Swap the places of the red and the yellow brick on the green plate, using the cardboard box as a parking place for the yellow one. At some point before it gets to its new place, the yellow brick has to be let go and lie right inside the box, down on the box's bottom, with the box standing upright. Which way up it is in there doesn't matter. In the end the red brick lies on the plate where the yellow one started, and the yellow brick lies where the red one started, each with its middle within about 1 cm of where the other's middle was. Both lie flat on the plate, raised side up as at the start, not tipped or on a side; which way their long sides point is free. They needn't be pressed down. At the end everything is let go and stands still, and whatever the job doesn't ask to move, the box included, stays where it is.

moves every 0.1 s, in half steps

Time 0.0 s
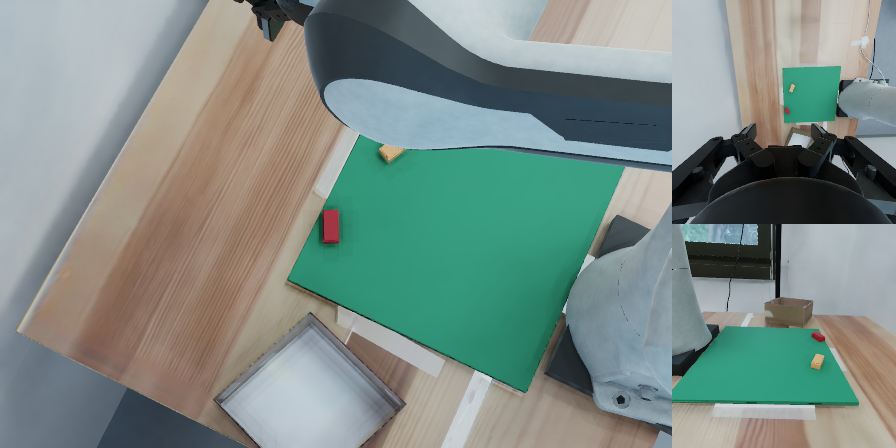C576 R499695331499600498588500452085e604610278

R507524505500504500460
R513546508500506500460
R520574513500512498460
R528596514500518498464
R530602516500520498474
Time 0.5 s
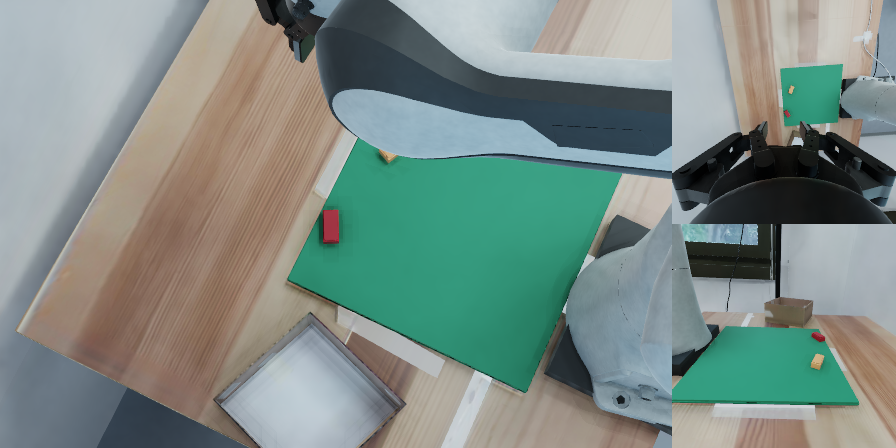C576 R501703332499600498585500448046e603610278

R530604516501522496484
R530604516501524496494
R530598516501524496500
R530600516503524496500
R530602514503526496500
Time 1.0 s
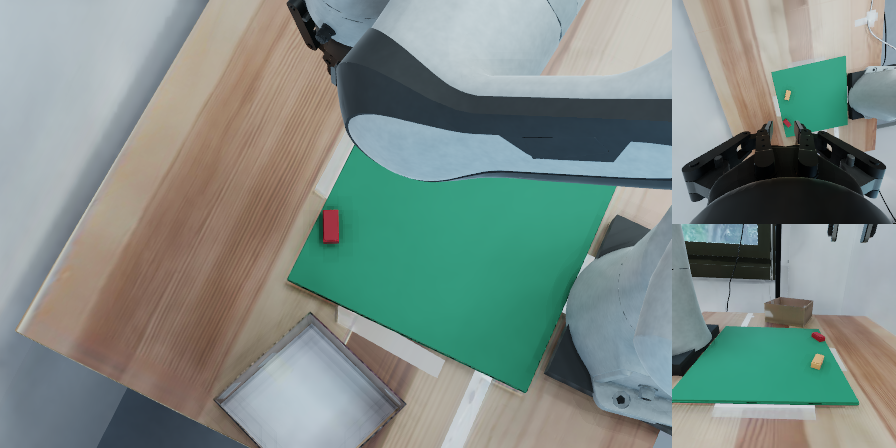C576 R506720335500600497577499436035e598608279

R530600514503526496500
R533602513501524496500
R533604513501524494500
R531600512501522494500
R527598512501520494500
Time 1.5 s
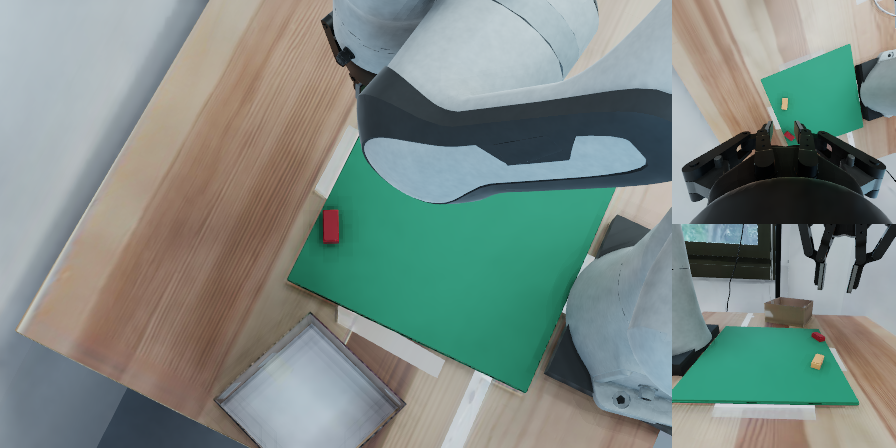C576 R511737337500600498567498426035e588604284

R523590509501516494500
R519580507501514494500
R517570506501510494500
R515558506501508496500
R512544504501506496500
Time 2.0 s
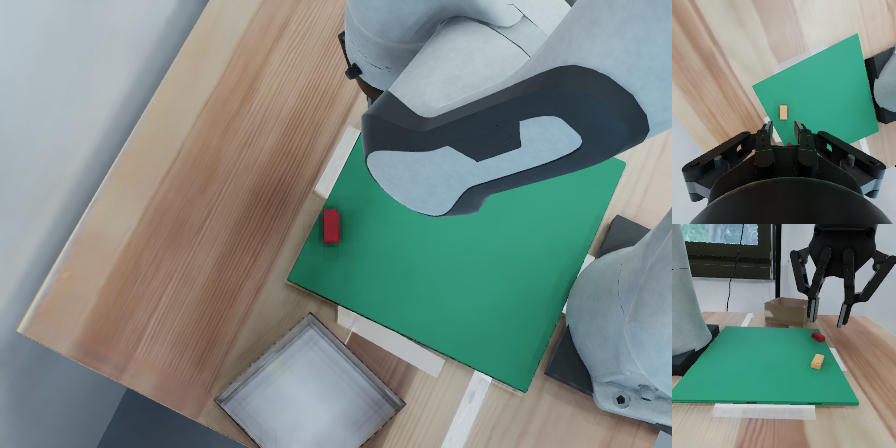C576 R513749338501600497561497421035e576602292

R510536501
R508532501
R506530501
R506530501
R508532501
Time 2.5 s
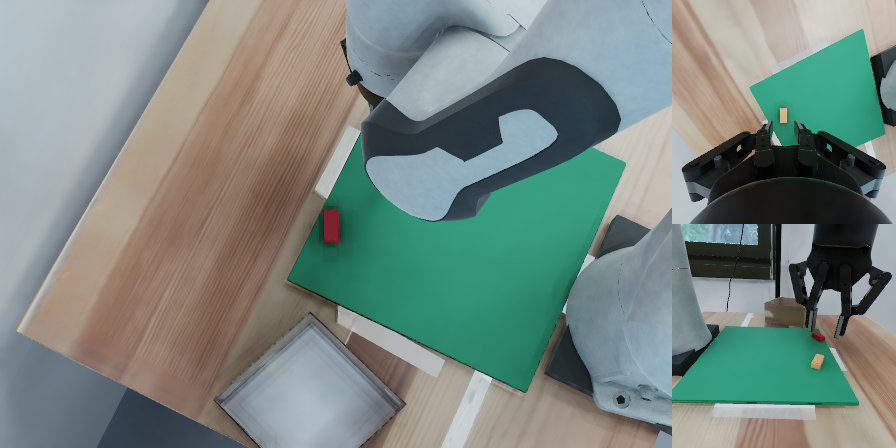C576 R514753338502600497561497421035e571602295

R508532501
R508526499
R506520499
R506514501
R504510501
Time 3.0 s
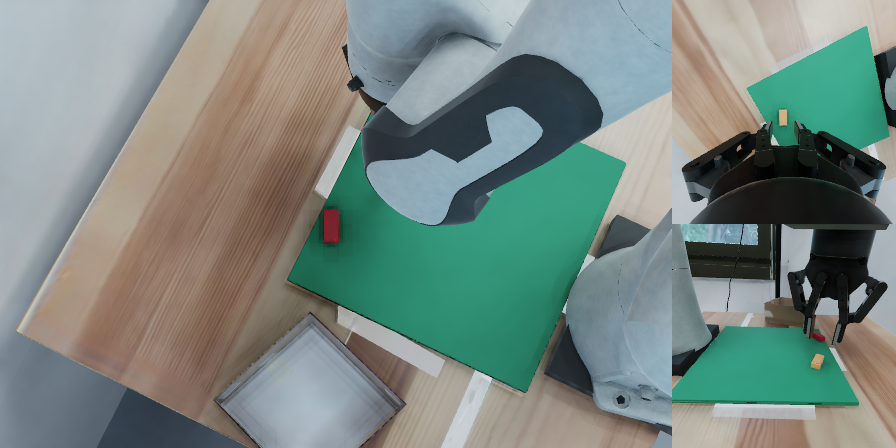C576 R514755338502600497561496420035e568602298

R504510501
R504510501
R504508501
R504506501
R502504500
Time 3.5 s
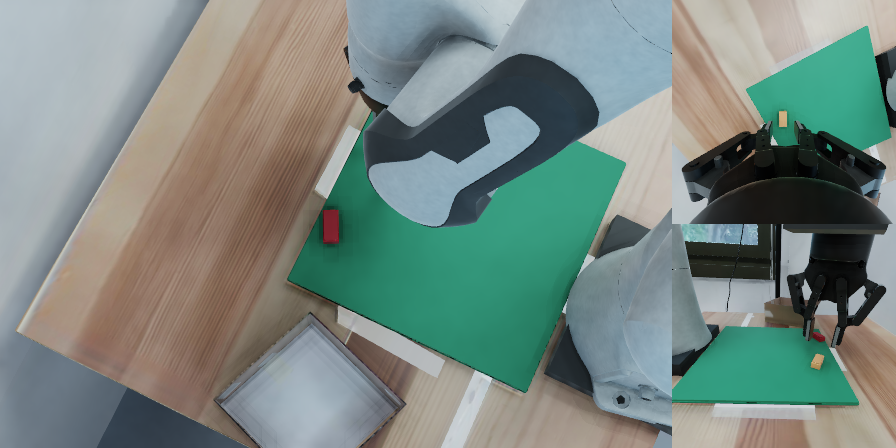C576 R515756338503600498560496420035e567602299

hold
hold
hold
hold
R500510500502498502500
R502520500
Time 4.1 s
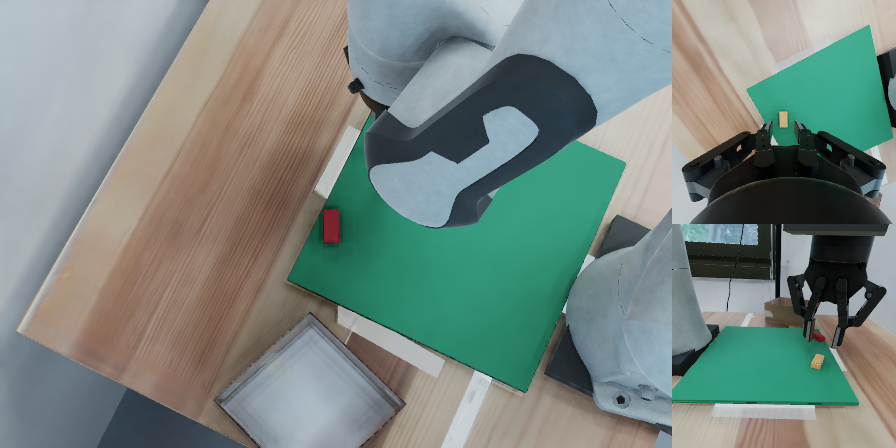C576 R514757339502600498560497420035e565602299

R504532499
R506536497500496500500
R504536499
R504532499
R502528500
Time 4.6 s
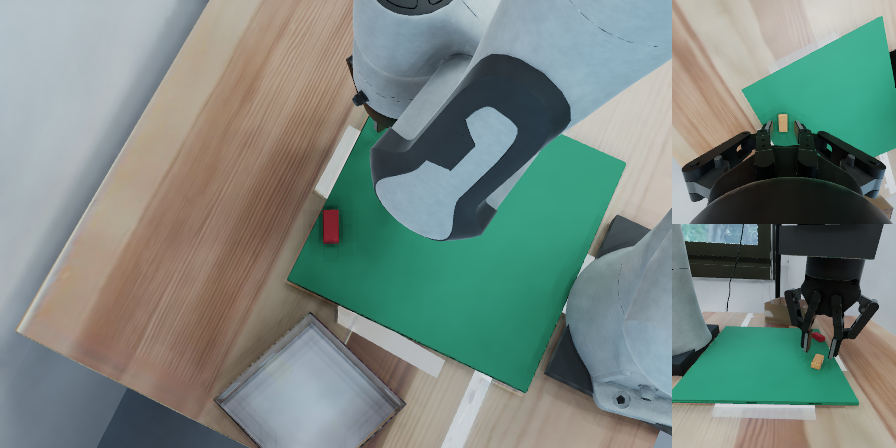C576 R515762338501600499560498420035e560604304

R500520500
R498518502
R497518504
R495518503
R495514503
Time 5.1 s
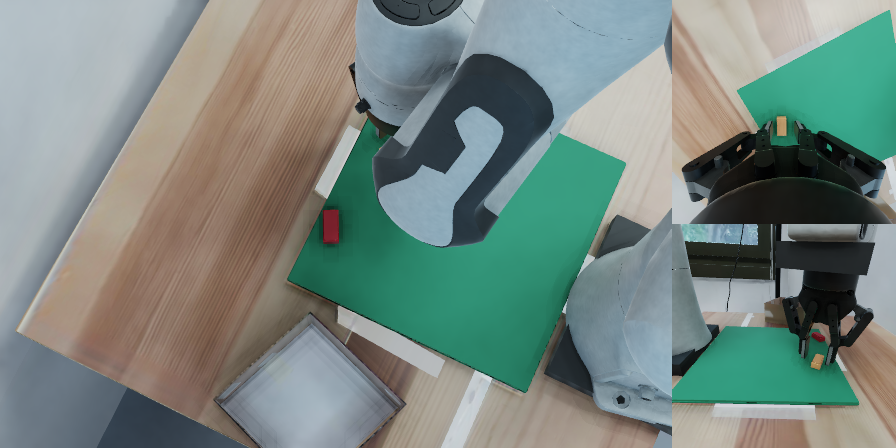C576 R515765338502600499560498420035e556605307

R495510503
R495504505
R495502505
R495500503
hold
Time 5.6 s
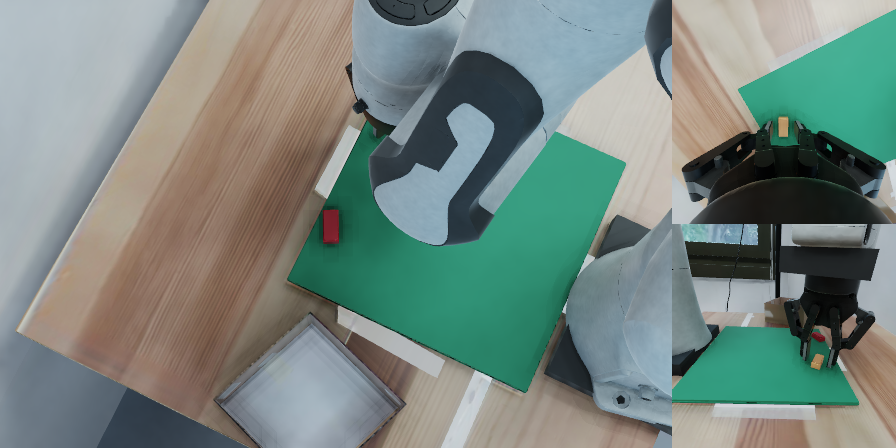C576 R515766338502600499562498421035e554605308

hold
hold
hold
hold
hold
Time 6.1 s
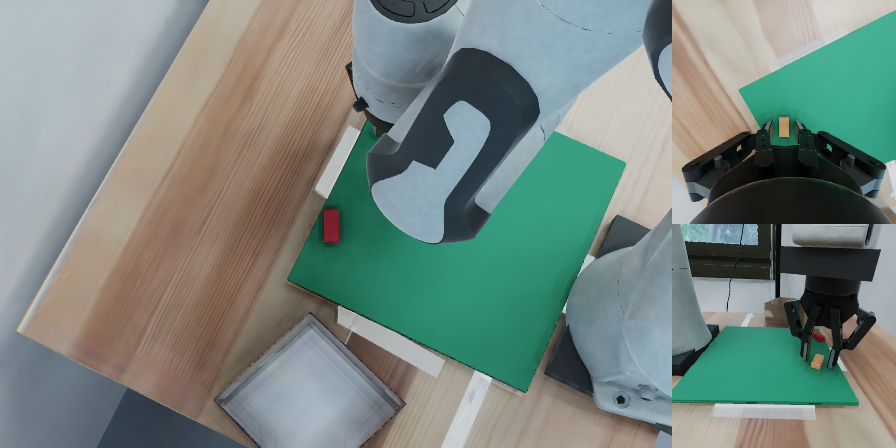C576 R515766339502600499562498421035e554605308

hold
R500500498500498500465
R500500498500498500465
R502500500500500500469
R502500500500500500479
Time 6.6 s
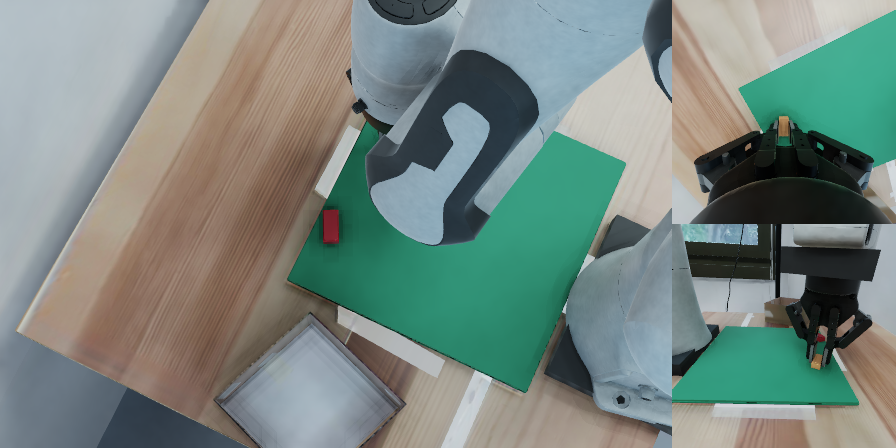C576 R515766338502600499562498422014e554605308

R502500500500500500486
R502498500500500500486
R502488500500500500486
R502478500
R491452489500494498490
R481426479498490498490
R461420458500480500490
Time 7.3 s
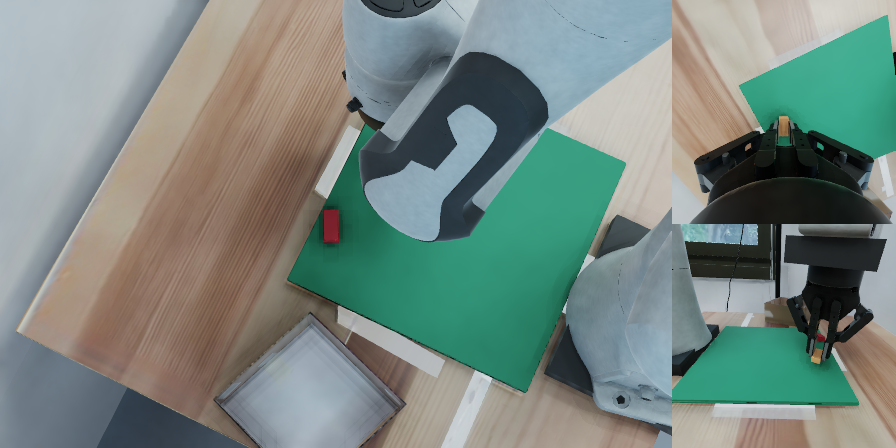C576 R513762337503600497564496423014e558604305

R451420443504474503490
R447430428503470505490
R466450443504478503490
R470460439502476502490
R473466436502474500490
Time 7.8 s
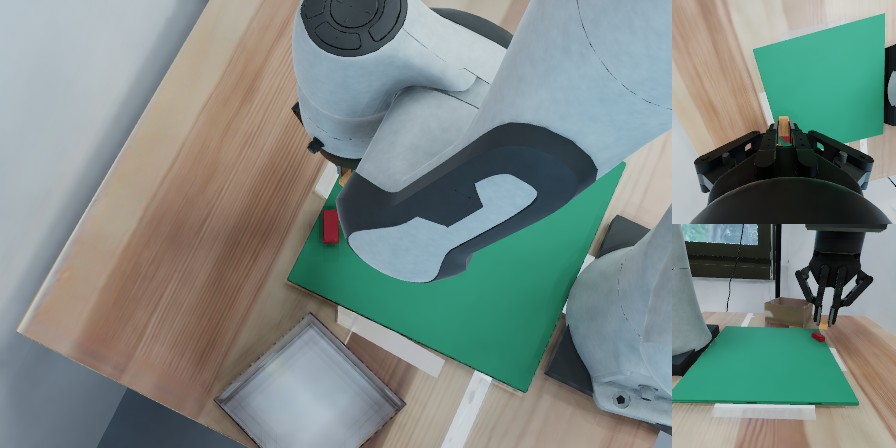C576 R504753326502600499577498436014e568602295

R471468429502470500490
R469466419502464500490
R467466417502462502490
R472468425500464502490
R476472424500464500490
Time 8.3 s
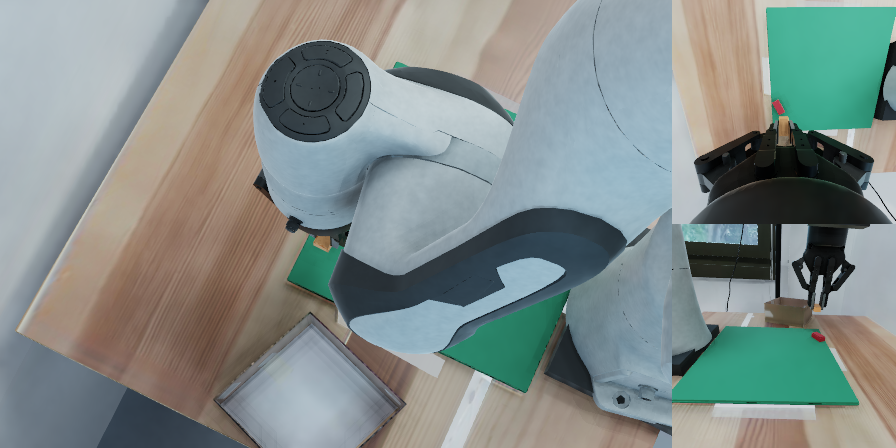C576 R497750311502600499589498455014e571602292

R479474420500462500490
R482478425502464500490
R487480419502464500490
R489484416502464500490
R491486416502464500490
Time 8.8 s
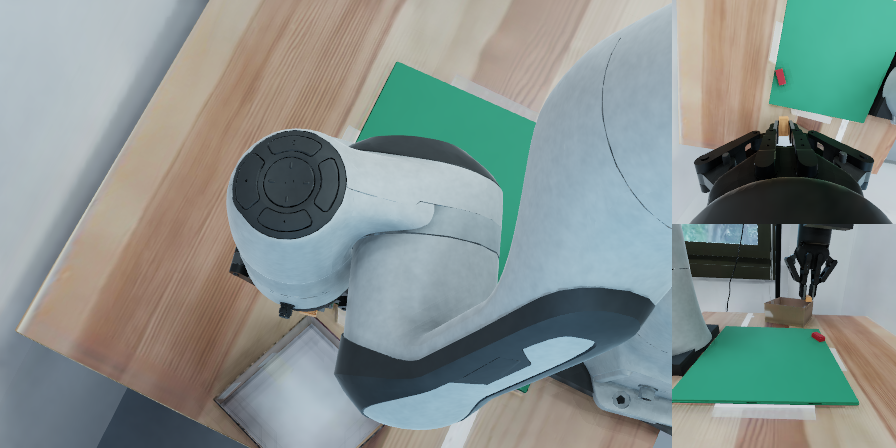C576 R494748295502600500597498478014e573602290

R495490417502466500490
R500494423500472500490
R503496432500476498490
R504498444500480498490
R500500454502484498490
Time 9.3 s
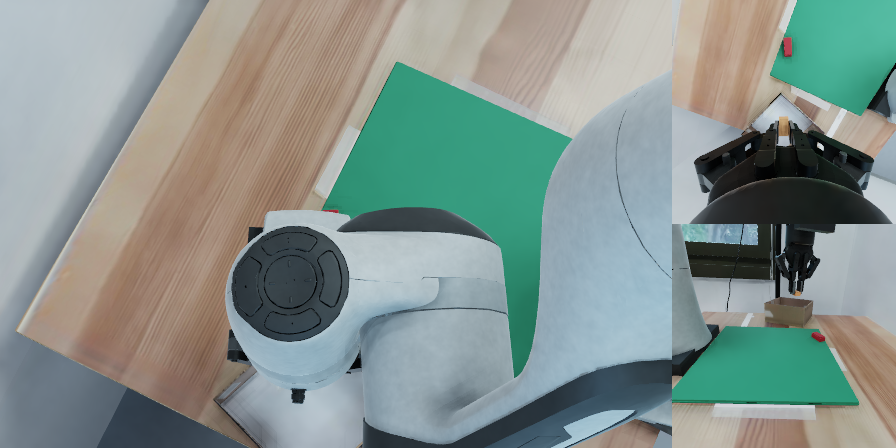C576 R494747281501600500600499495014e573602289

R500500470500490498490
R499508478500492498490
R500514484
R500518486500496498490
R498518486500496500490
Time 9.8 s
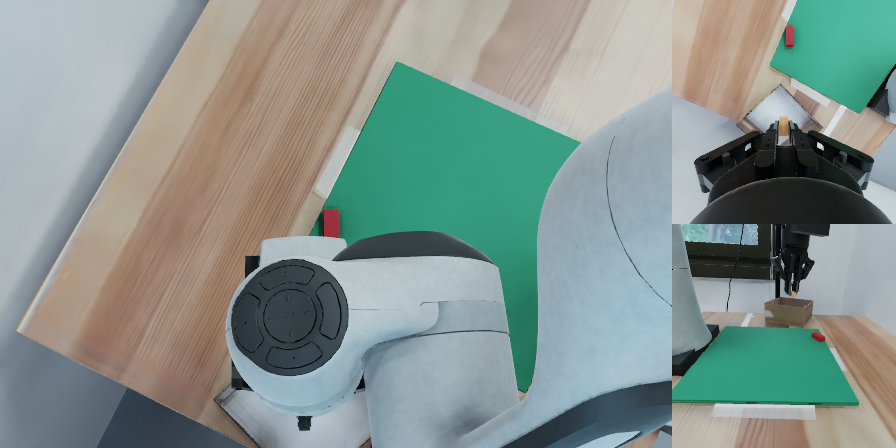C576 R495749277502600500600498500014e571602288

R496518485500494502490
R494518485
R494516487
R493512491
R493508495
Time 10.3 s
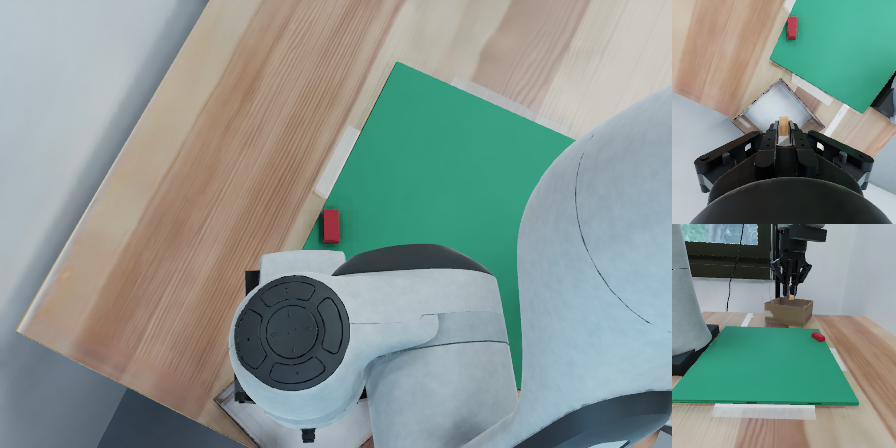C576 R495752275503600500600497503014e568602288

R492504497
R492502497
R492500499
R494500499
hold
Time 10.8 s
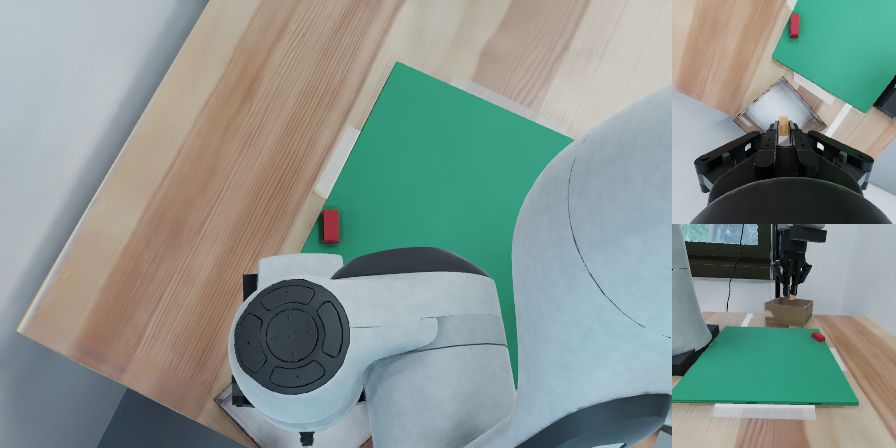C576 R494752275502600500600498503014e567602288

hold
hold
hold
hold
hold
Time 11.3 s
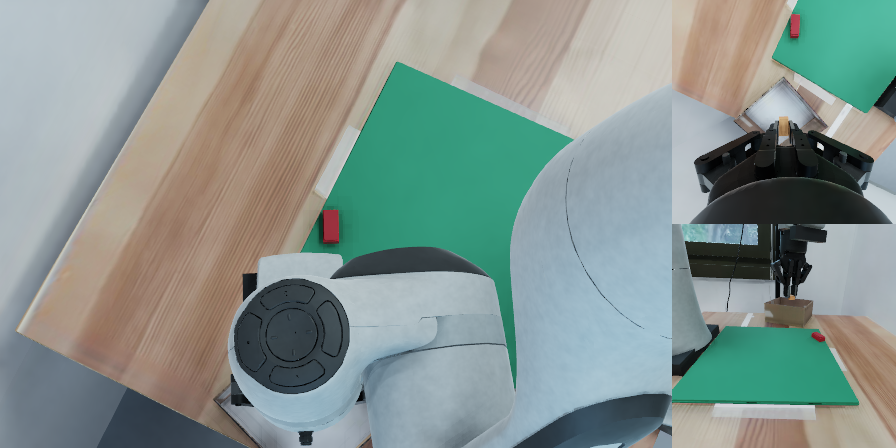C576 R494752275501600500600499503014e566602288

hold
hold
R498518502
R498536502
R498554502
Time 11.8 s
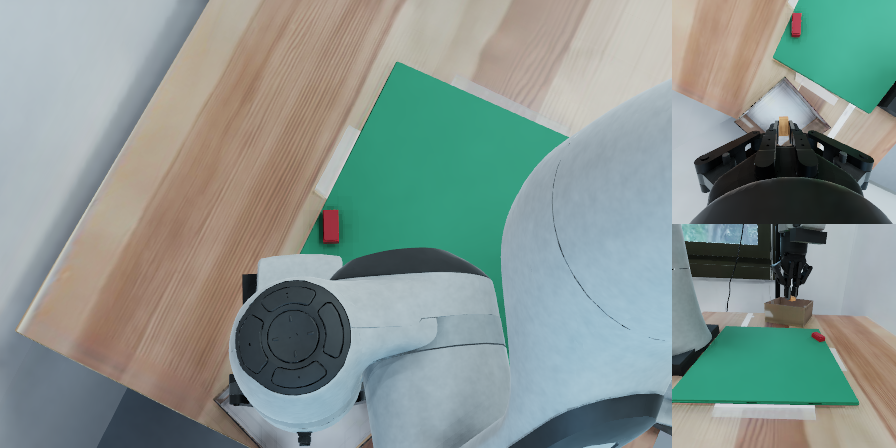C576 R493754275500600500600500502014e564603288

R502560502
R502558500
R500550500
R496540497
R496530499
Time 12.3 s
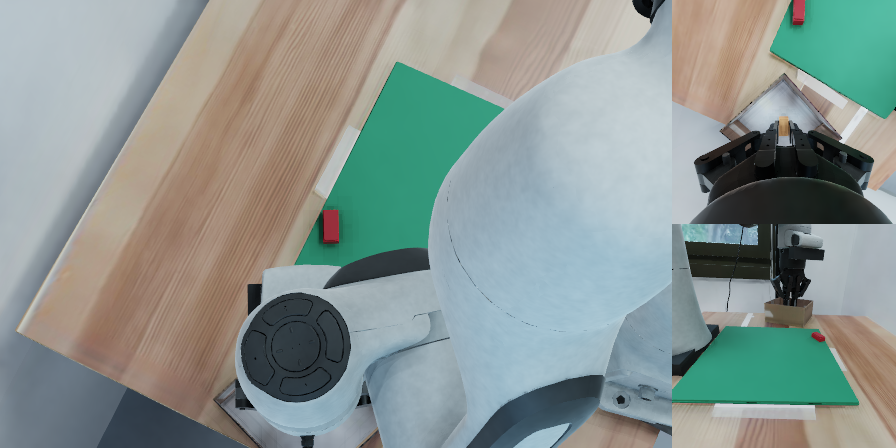C576 R494763275501600500600499502014e551605289

R496526501
R497522504
R497522506
R497522506
R497516504
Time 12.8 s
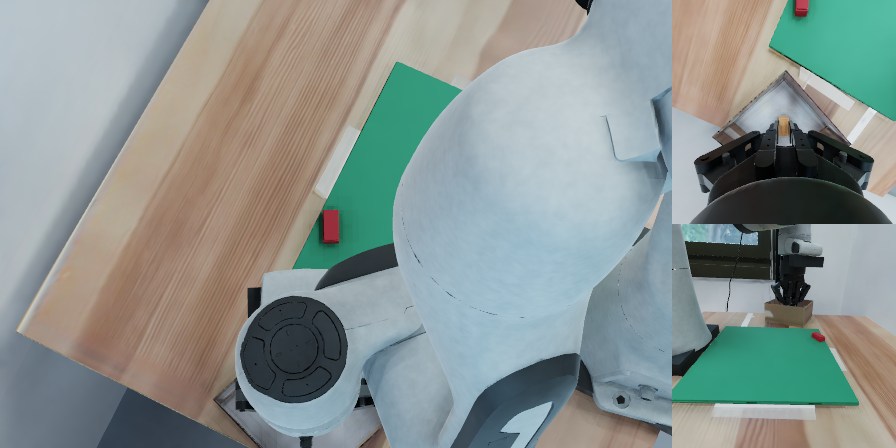C576 R494766275501600500600499502014e544607291

R498510502
R498504500
hold
hold
hold
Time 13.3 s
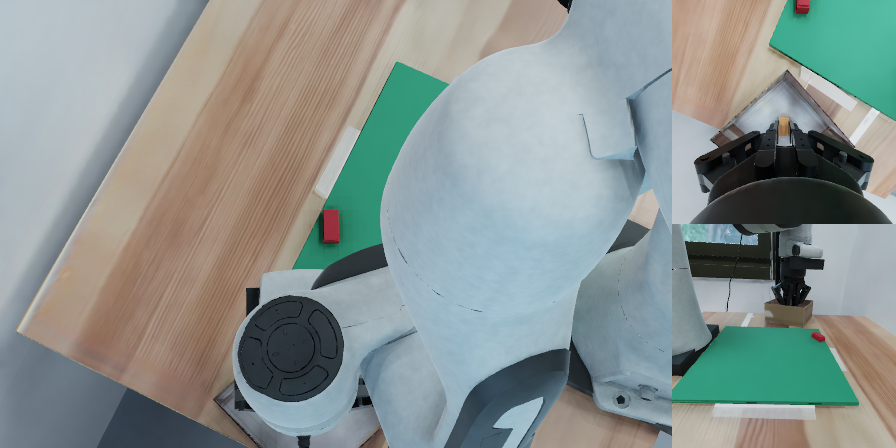C576 R493767275502600500600498502014e543607291

hold
hold
hold
hold
R500500500500498500521
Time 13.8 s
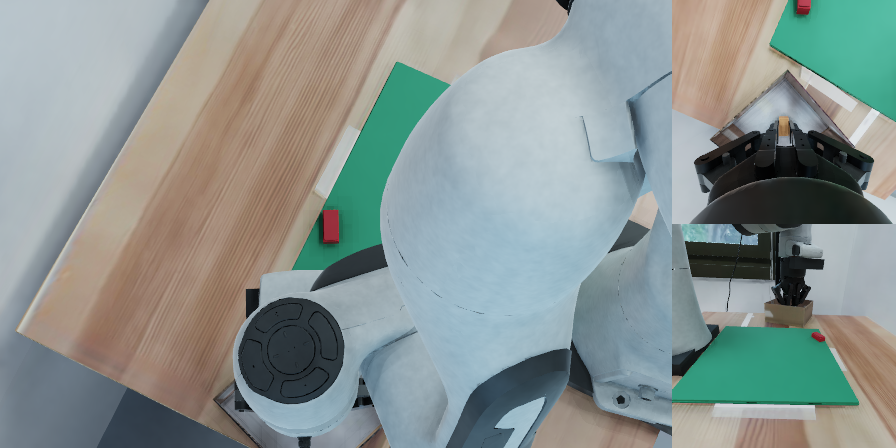C576 R493767275502600500600498503014e543607291

R500500500500498500521
R500500500500498500520
R500498500500500500511
R500492500
R500486500
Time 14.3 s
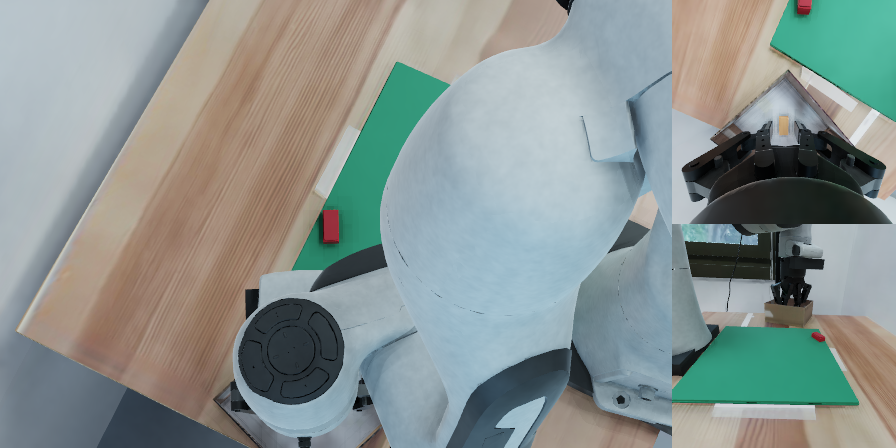C576 R493767275501600500600499503035e543607291

R502468500
R502452502
R503426510
R505406519
R506394545
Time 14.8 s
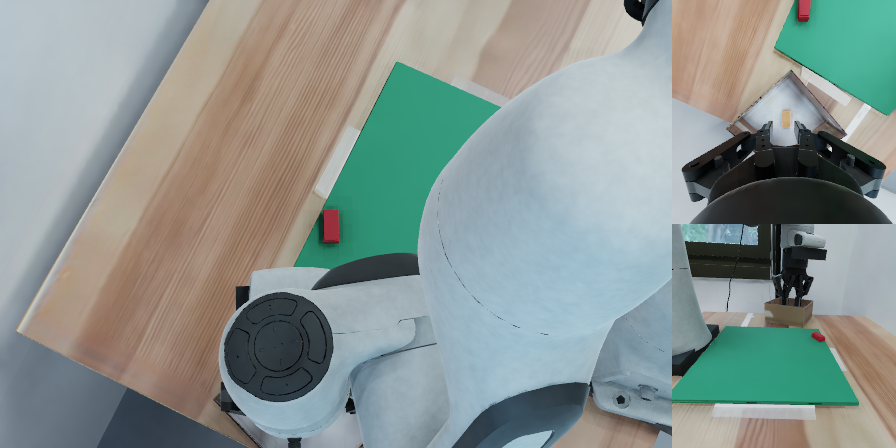C576 R491760275502600499600498502035e552605289

R507388568
R512412588
R518440601
R526466607
R527484580
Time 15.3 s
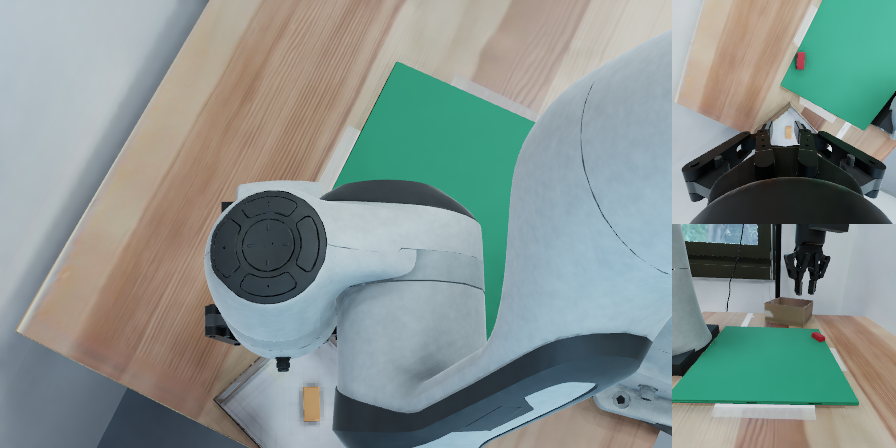C576 R490747290500600500600500502035e570602290

R529494579
R531498581
R534498593501496496500
R532498577
R534506573
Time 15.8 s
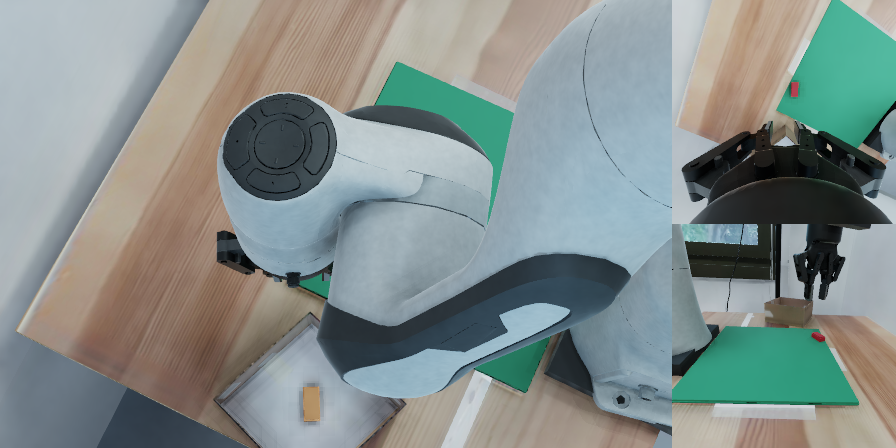C576 R492748304501600500600499501035e570602292

R535512565
R536518561
R531520557
R526522548
R520518531
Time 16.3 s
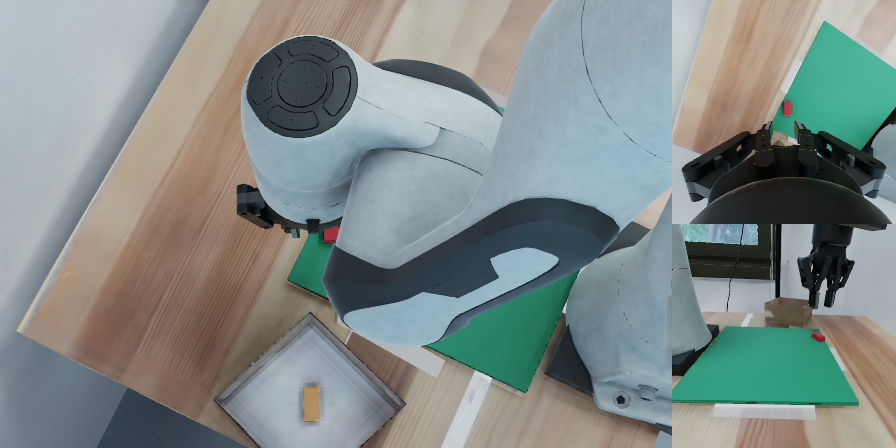C576 R496750314501600500600499501035e569602294

R517522523
R514524516
R514526514
R514526514
R516526514
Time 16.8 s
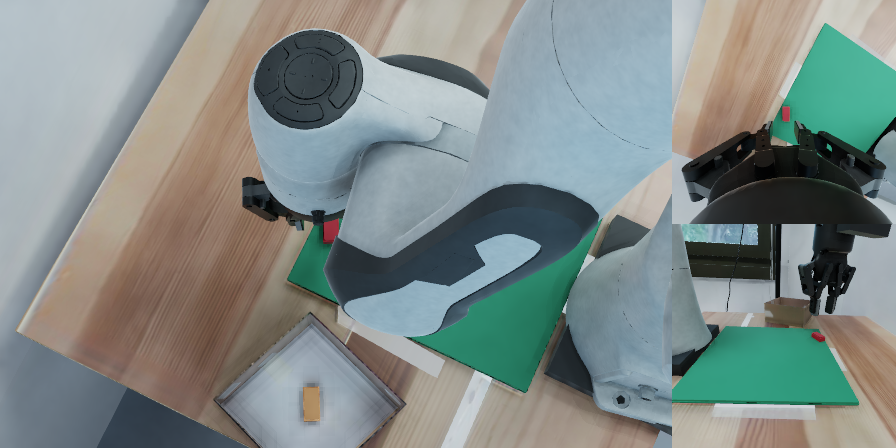C576 R497753316501600500600499502035e566602295

R514526514
R514524514
R512518512
R513512510
R511508508
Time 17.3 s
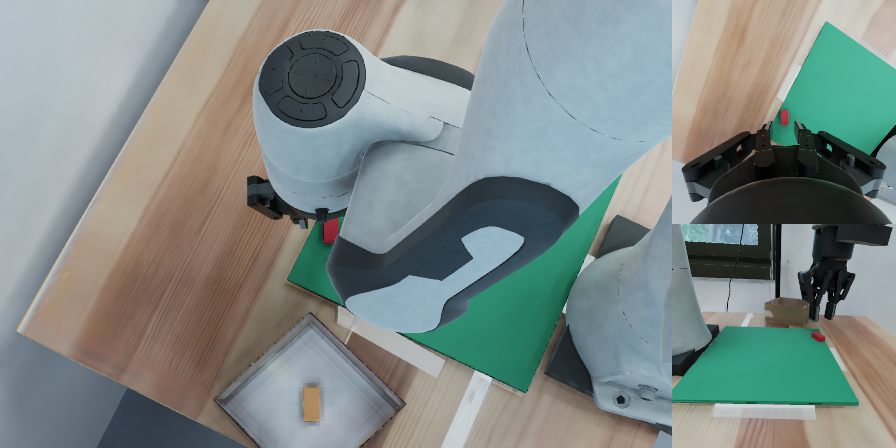C576 R497756317502600500600498502035e562603297

R509504507
R509504507
R509504507
R509504505
R508504501
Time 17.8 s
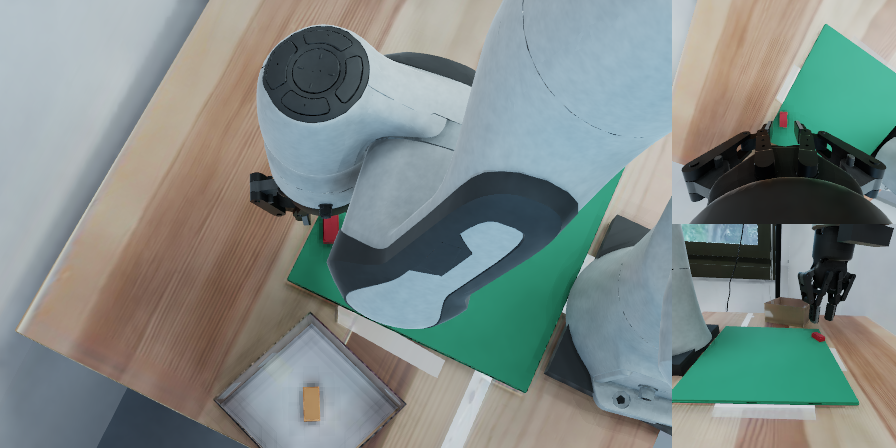C576 R498756318502600500600498503035e562603297

R504502499
hold
hold
hold
hold
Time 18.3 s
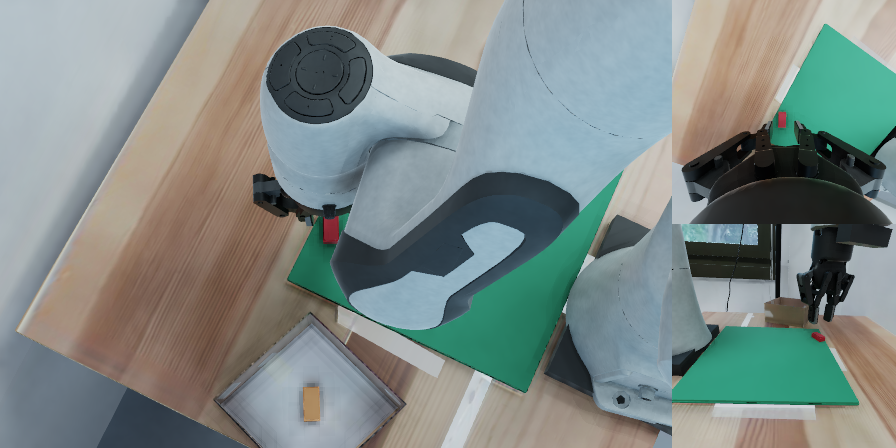C576 R499756318502600500600498503035e562603297

hold
hold
hold
R498510500
R498522500498502500500
R498534500498504500500
